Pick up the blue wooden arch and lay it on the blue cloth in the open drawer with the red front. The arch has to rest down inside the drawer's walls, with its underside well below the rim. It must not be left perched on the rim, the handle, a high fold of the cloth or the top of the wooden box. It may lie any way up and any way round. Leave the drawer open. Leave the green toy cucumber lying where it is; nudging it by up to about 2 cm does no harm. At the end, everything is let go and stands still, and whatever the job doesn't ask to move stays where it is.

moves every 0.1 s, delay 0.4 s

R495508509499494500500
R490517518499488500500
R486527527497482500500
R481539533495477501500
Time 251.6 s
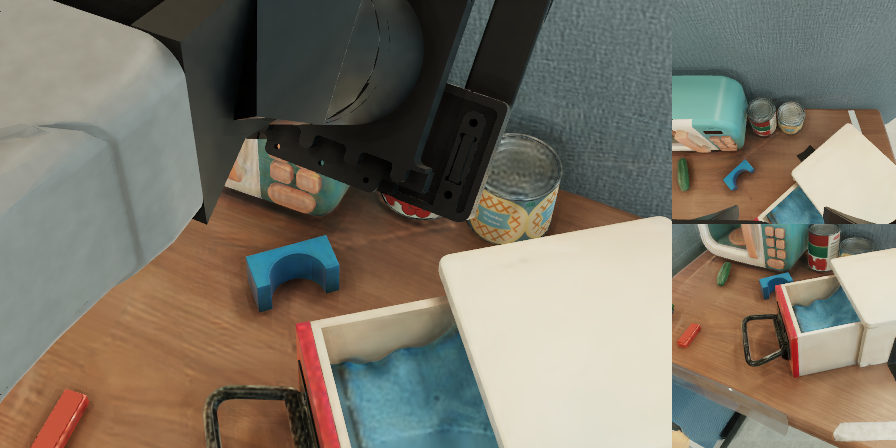C551 R506594341533567566589501454073

R484540525494481502500
R482543523494480502500
R481542524494478502500
R483537520495481501500
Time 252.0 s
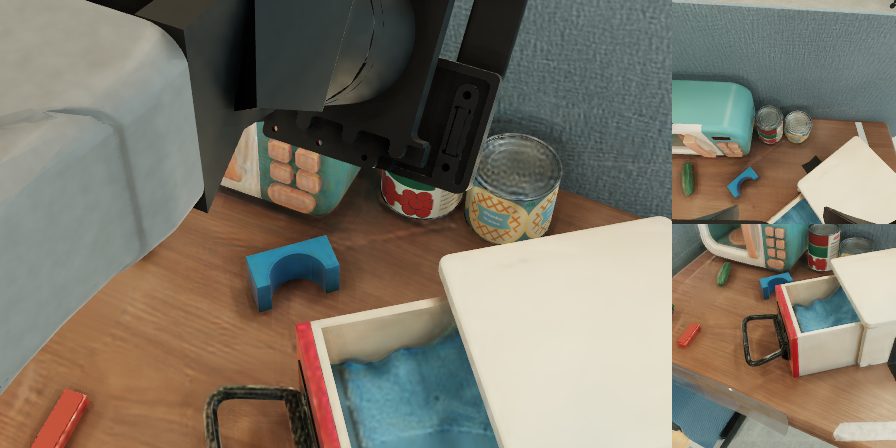C551 R505593345531564570591500459073

R481542521494479502500
R480544522494477501500
R483539518495481502500
R482543517494480502500
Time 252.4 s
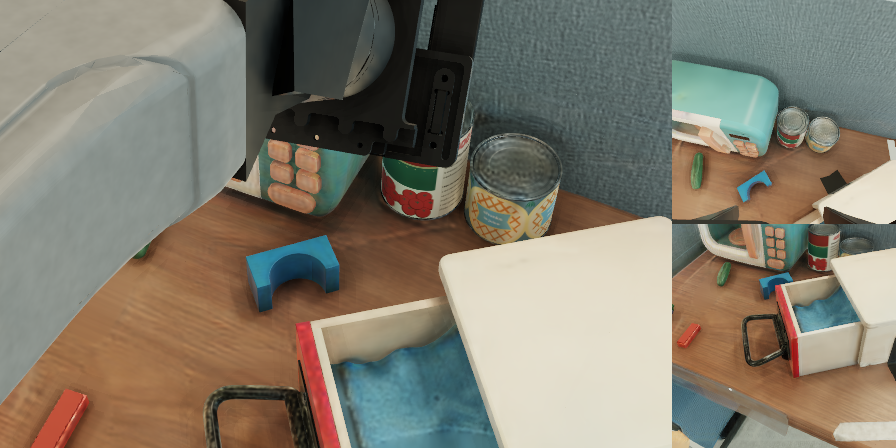C551 R501602354517567573597500478073

R483539516496480501500
R483539516496481501500
R484539512495484502500
R486535508496487502500
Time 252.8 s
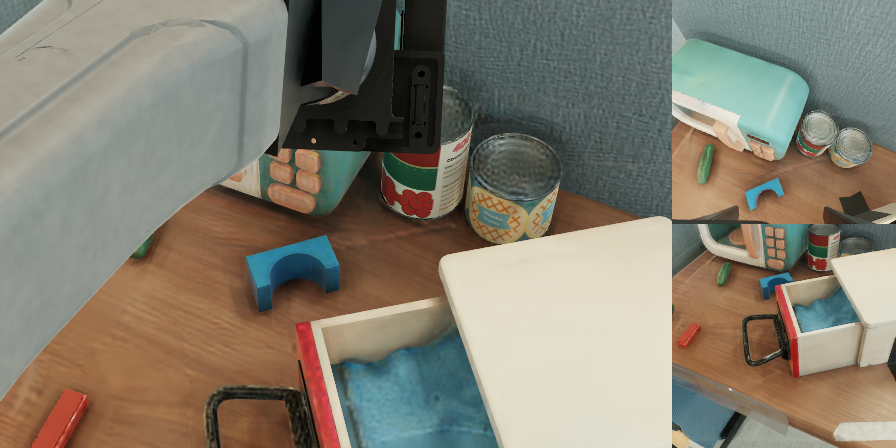C551 R497610361505569572600499494073

R488532505497490502500
R489530504497491501500
R489531501496492502500
R489533499495493502500
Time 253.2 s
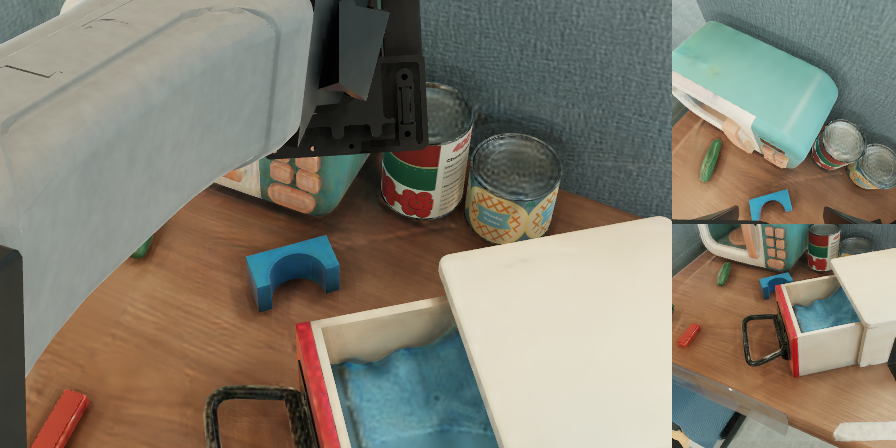C551 R495617366495570571600499508073

R490533497494494503500
R489533497494494503500
R489532497494494503500
R489529496494494502500
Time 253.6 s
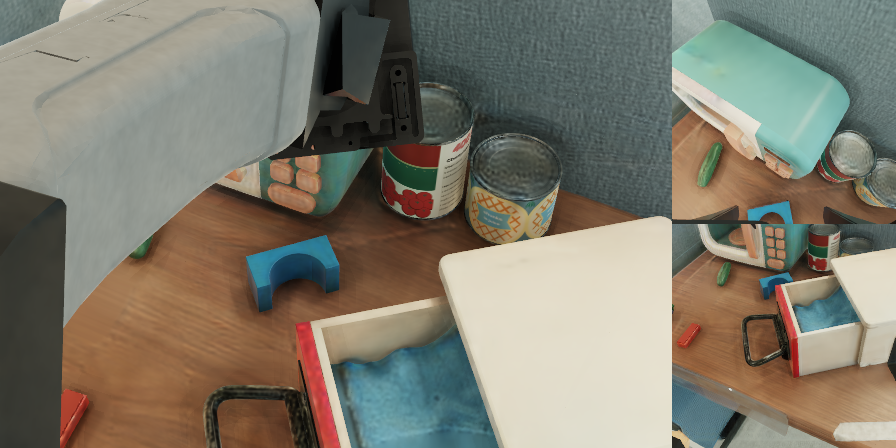C551 R494619369492569572599498513073

R490527494494495502500
R491525493495496503500
R491525493495496503500
R491525492494496503500
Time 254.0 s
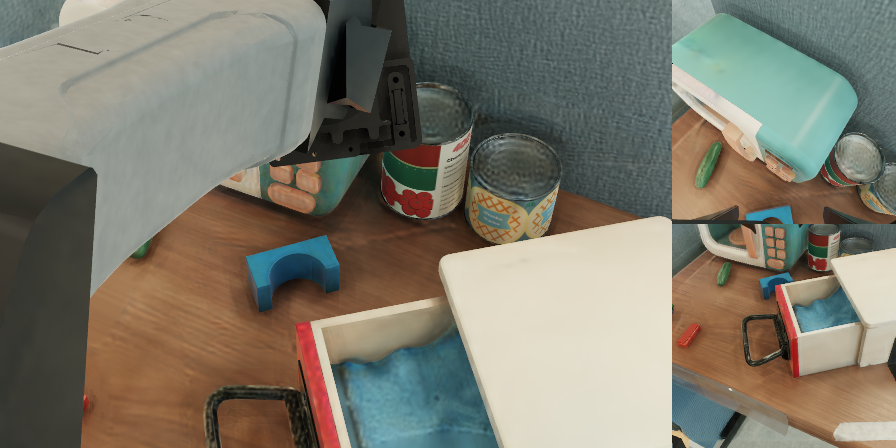C551 R493622370490569571599498515073

R492525492494497503500
R493522493494497503500
R494514495496498502500
R496505498
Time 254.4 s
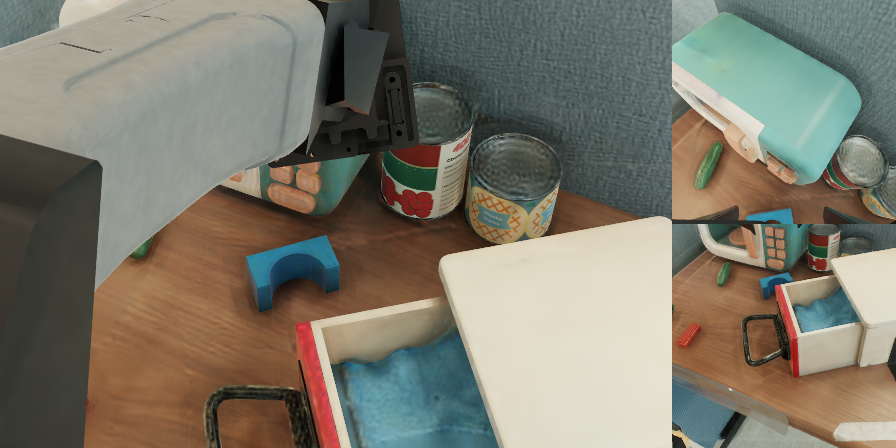C551 R493623370489569571599498517073

R498500499
hold
hold
hold
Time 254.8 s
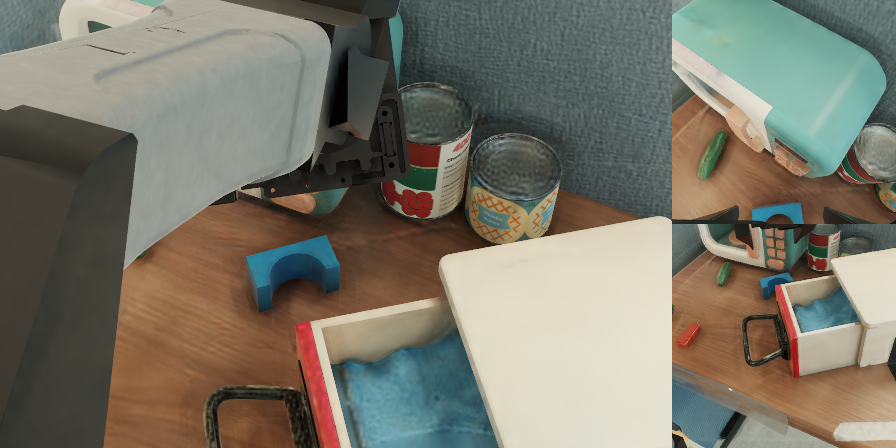C551 R491629369486572568598501519073

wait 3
R500512496500497500500
R500525493500493500500
R501523495500494500500
R502523500502493499500
R506519505504494499500
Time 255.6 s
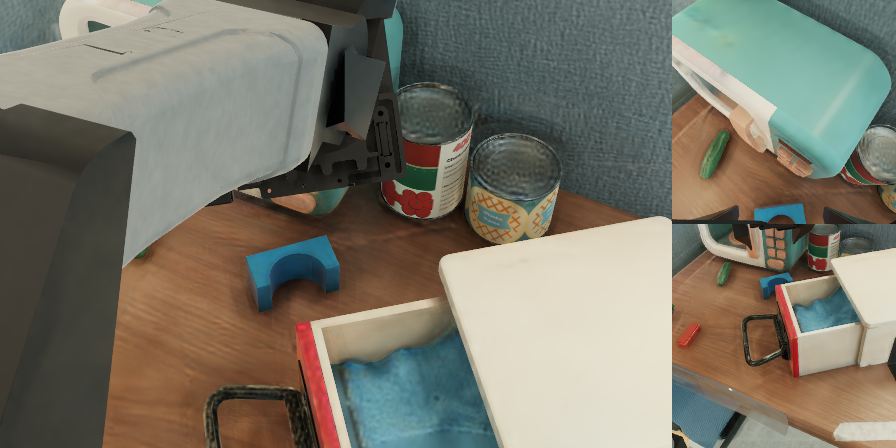C551 R491629369485572567598501520073

R507519505504493499500
R507514505503495499500
R506511505504497499500
R506509506504499498500
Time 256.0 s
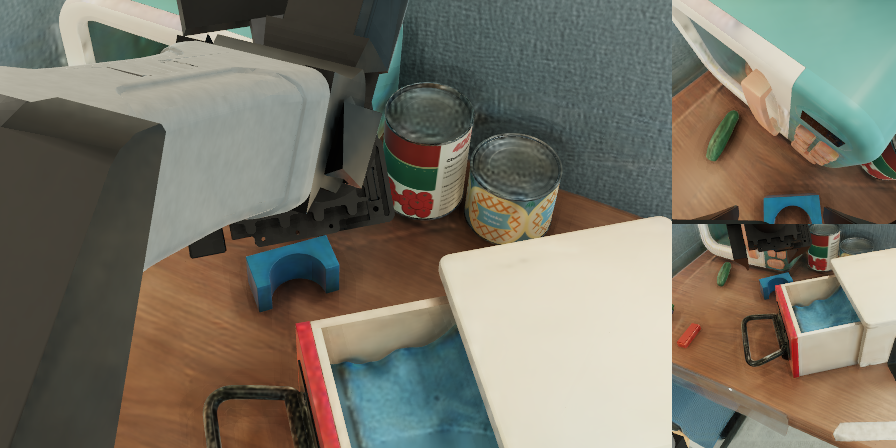C551 R488636365480574564596504526073

R506510506504500499500
R507510506503501499500
R506510506
R505512504
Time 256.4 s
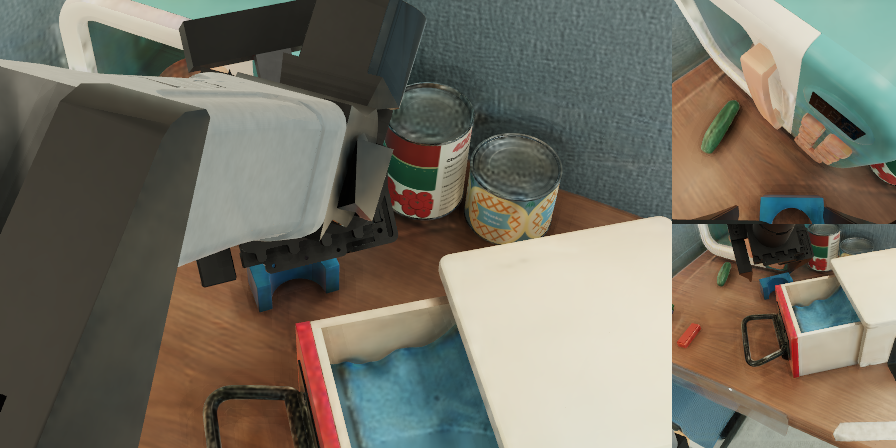C551 R488642365476574563595503532073

R505515501
R504516499
R503516497
R502516494496501502500
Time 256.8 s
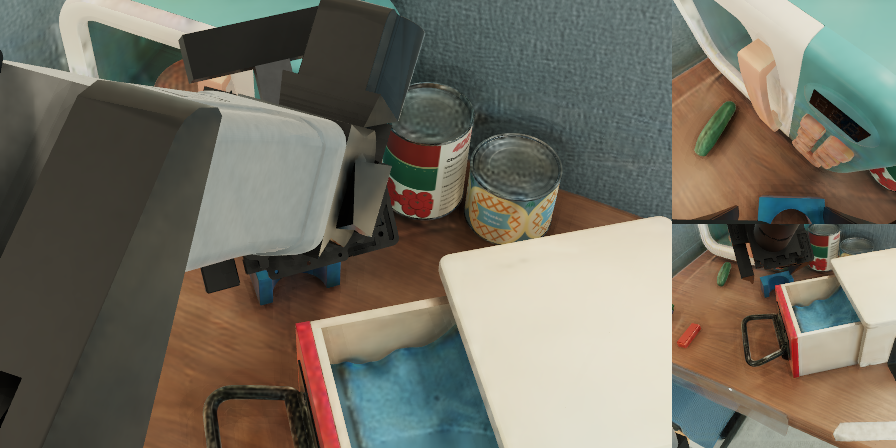C551 R489644366477572566595501533073

R501515493496501502500
R501515492495501502500
R500515492495501502500
R500515491495501502500
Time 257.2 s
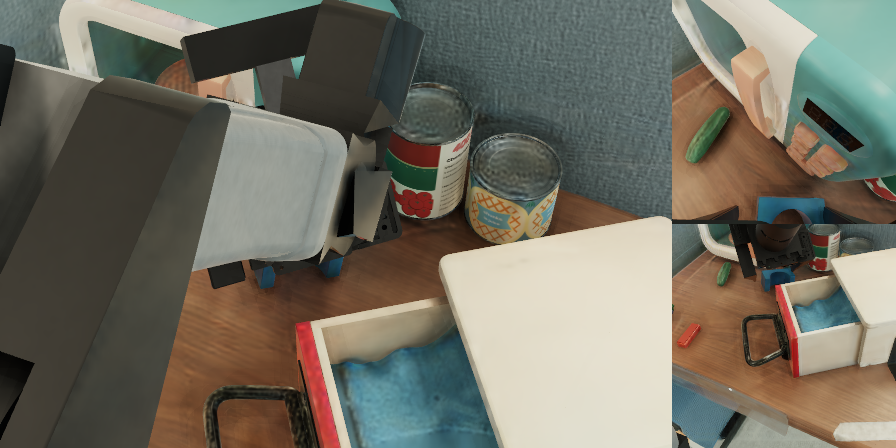C551 R490644368477570568594498533073

R499514491495501503500
R497513490494501503500
R496512490494501503500
R498503495497501502500
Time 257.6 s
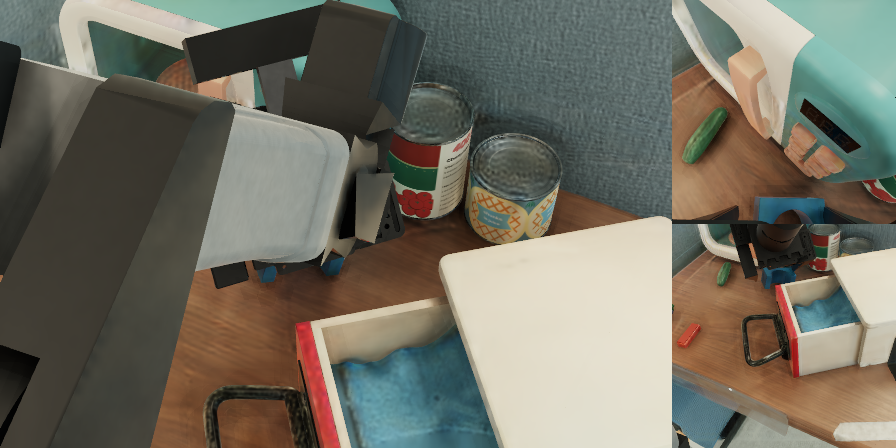C551 R490644369478569569594497533073

R502492504
R503488508504501499500
R503488508504501499500
R504489508504501499500
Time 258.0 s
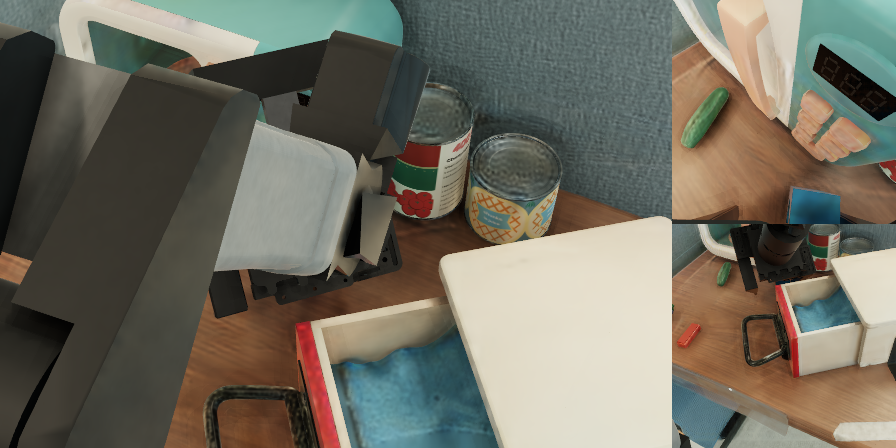C551 R489650365476574563594503533073

R504489508504500498500
R504489508504500498500
R504489508504500498500
R503489508504500498500
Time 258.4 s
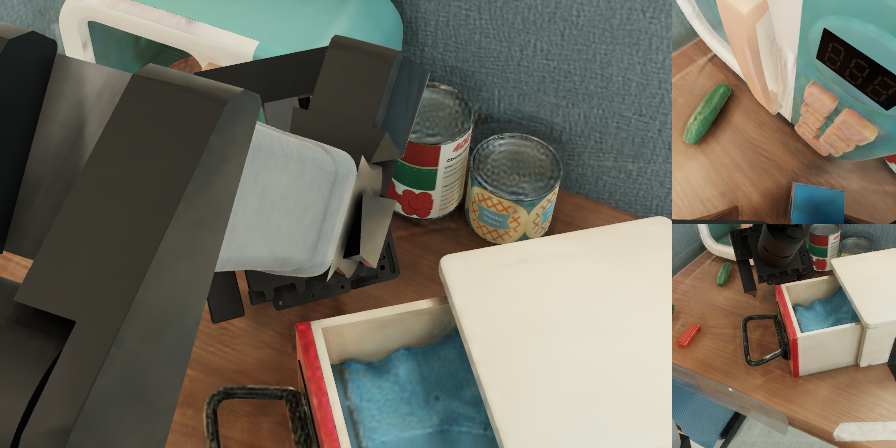C551 R489651364476574562595504532073

R503491507504500498500
R502494505503500499500
R502497503
R501499502
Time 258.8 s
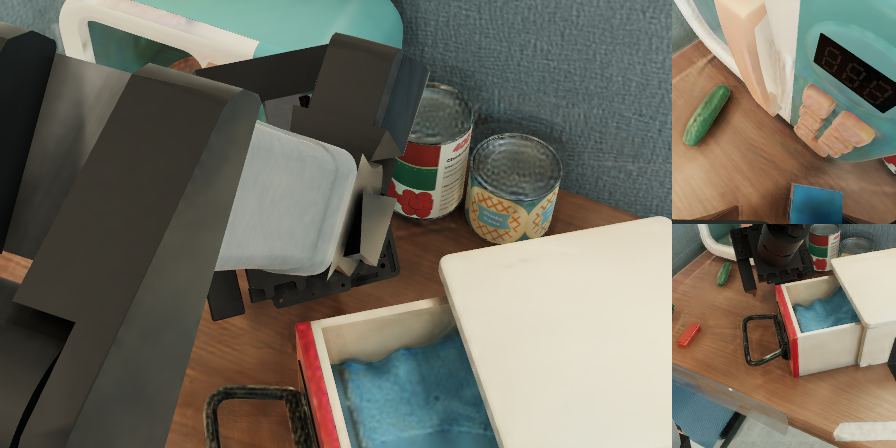C551 R489650365476574563595504532073

R501499502
hold
hold
hold
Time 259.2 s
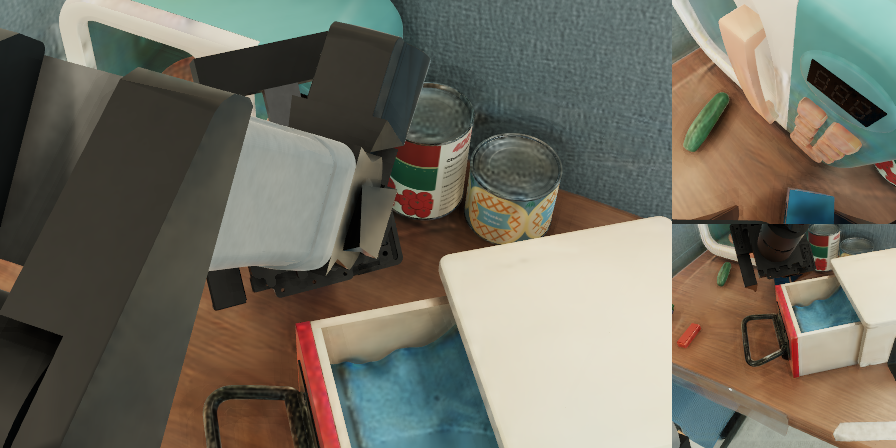C551 R490648366477573564595502532073

hold
hold
R501488498
R501475496
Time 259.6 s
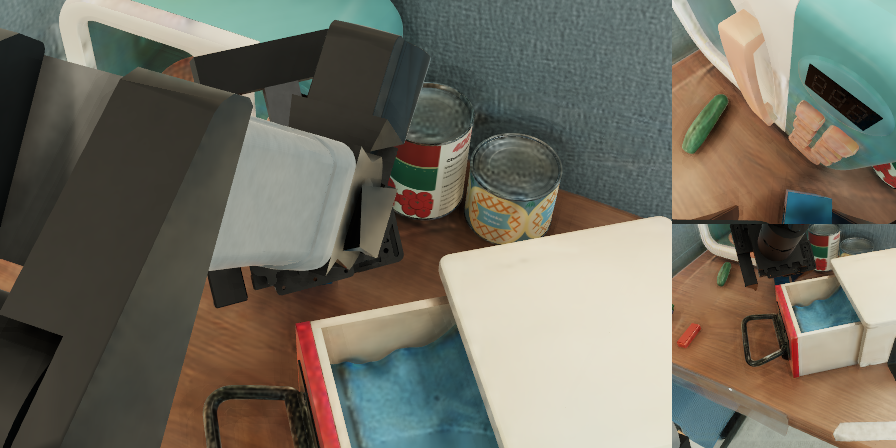C551 R490648366477572565595502532073

R503460486
R504452476
R501470474495499502500
R496493477493498502500
R491513481490497503500
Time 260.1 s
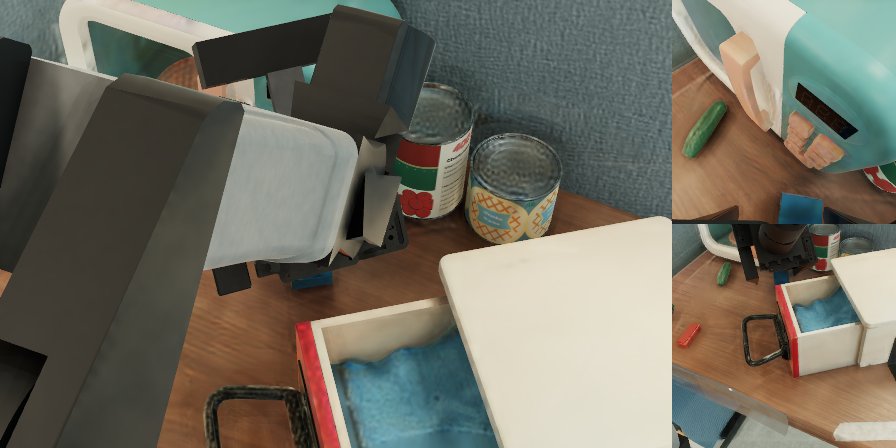C551 R491643367478571567595500531073

R489521481489497503500
R491519484491498503500
R492517487492498502500
R493515489493498502500
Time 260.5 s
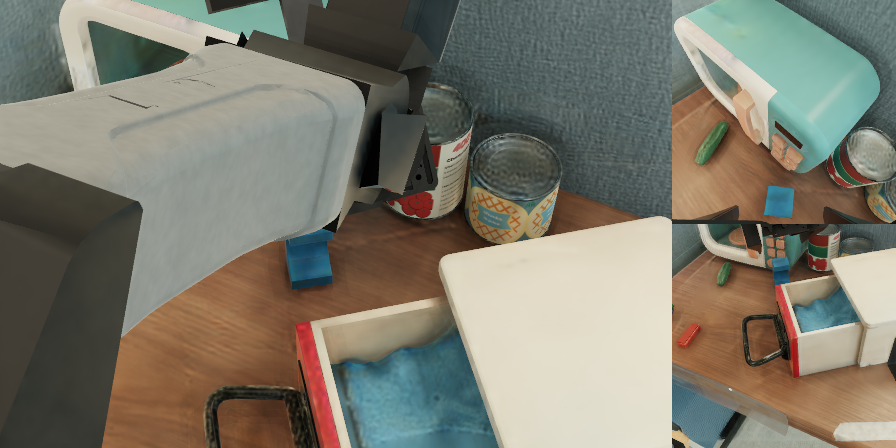C551 R494628366480567572595496530073

R494513491495498502500
R497511494496499501500
R497510496497500501500
R498509497
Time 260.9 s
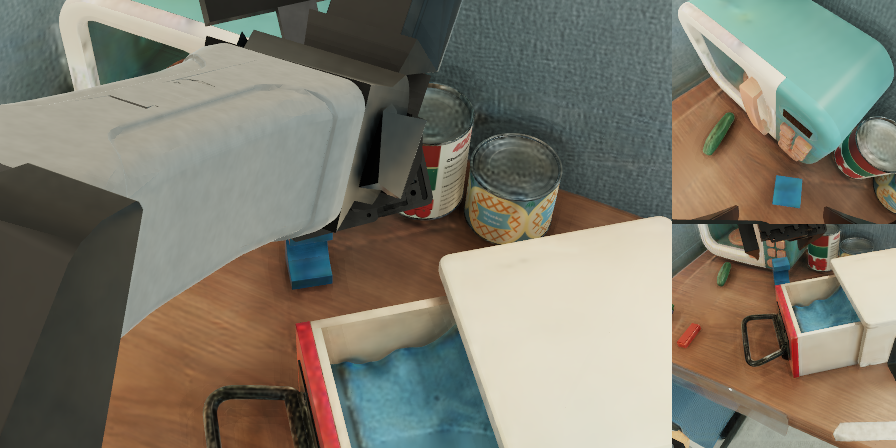C551 R493630363479570568595499531073

R499506498
R500503499
hold
hold
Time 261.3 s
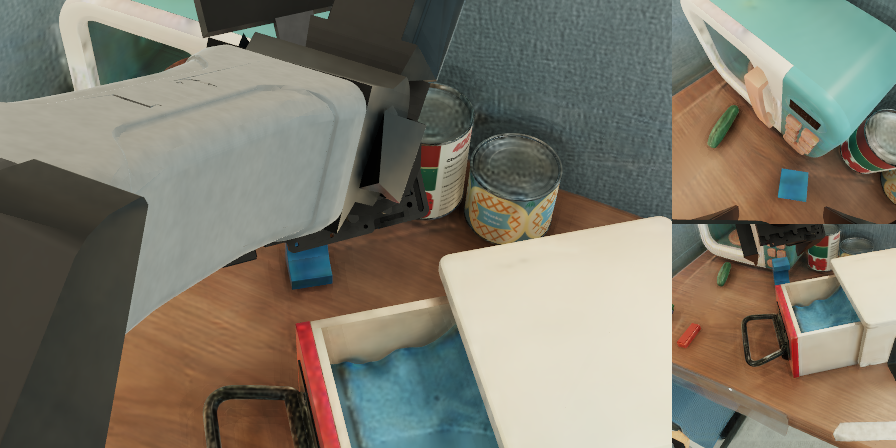C551 R492632361477572566595501532073

hold
R501499502
R501499502
R501496502500508501476
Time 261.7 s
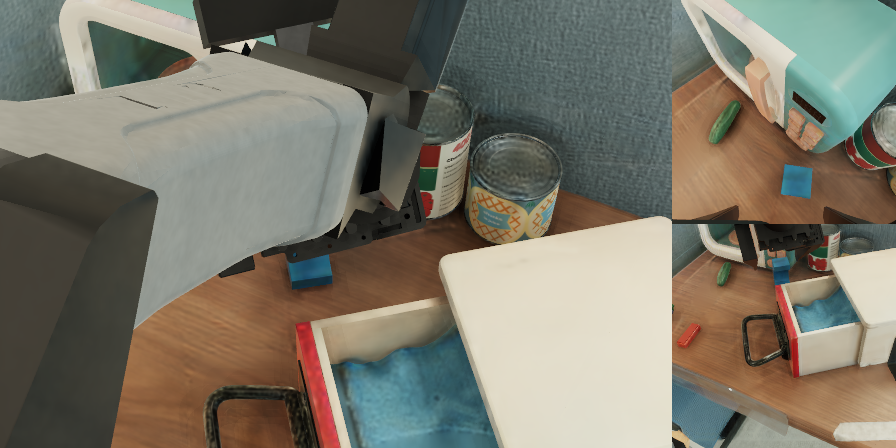C551 R492633361477572565595502532073

R502493502498515503476
R502490503497522505487
R504486504498525505508
R505483505499528504500
R507479506500529503500
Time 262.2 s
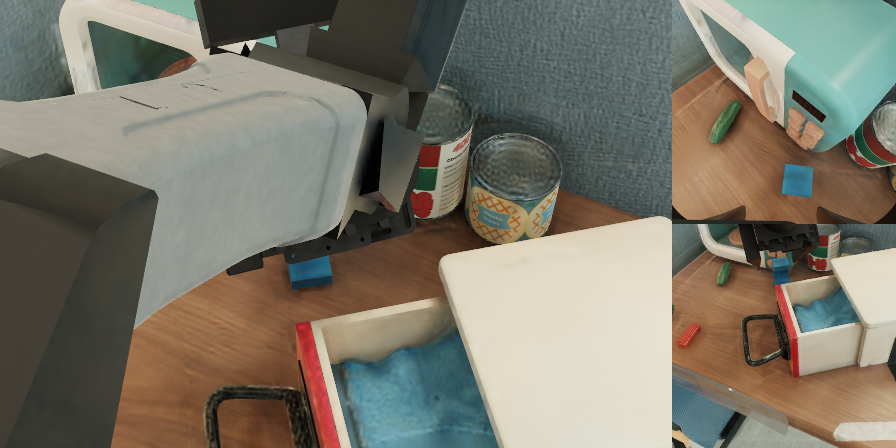C551 R492633360478573565596504529050

R507475508501530503500
R507473509501530503500
R508472510501530503500
R508470510501530503500
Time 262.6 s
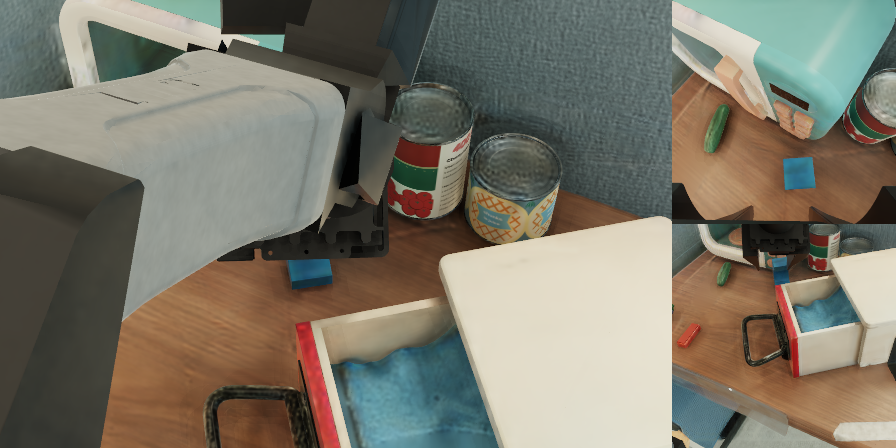C551 R491635359486577562599511508047

R507469510501530503500
R506472509500531504500
R505474508499531504500
R505477507499531504500
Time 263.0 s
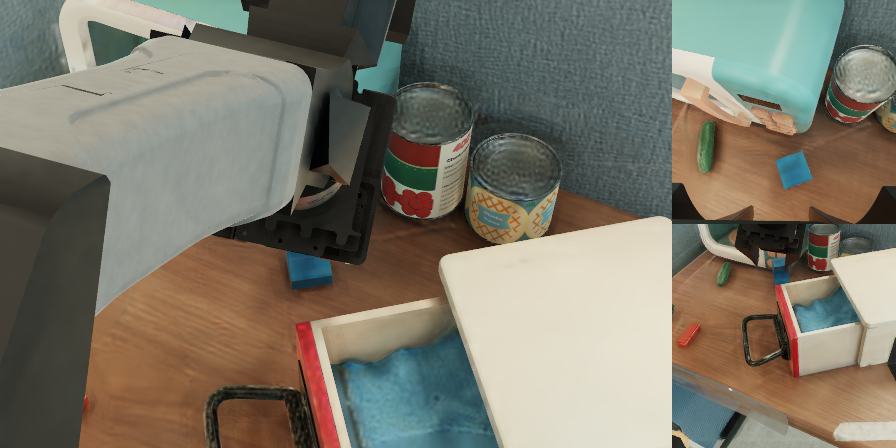C551 R490633360499580560597515482047

R505481506498530505500
R504486505497530505500
R503489505496530506500
R502490505495530506500
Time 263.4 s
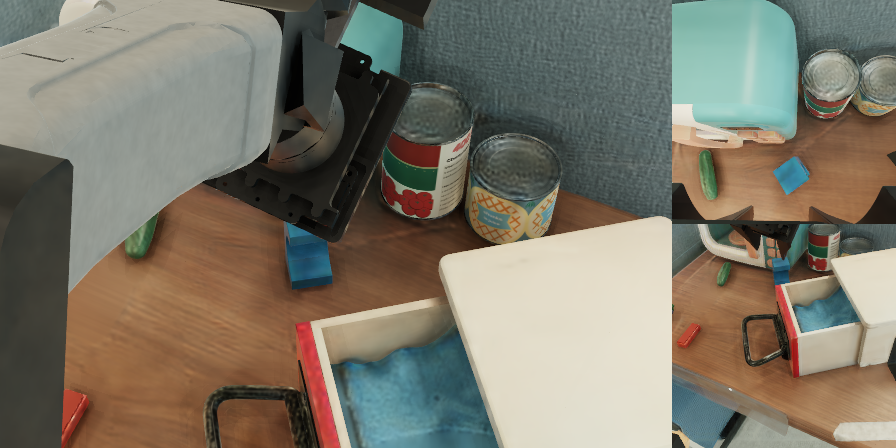C551 R491628362511581558588518457047

R502490505495530506500
R502490505496530505500
R501493504496530505500
R500495504496530505500
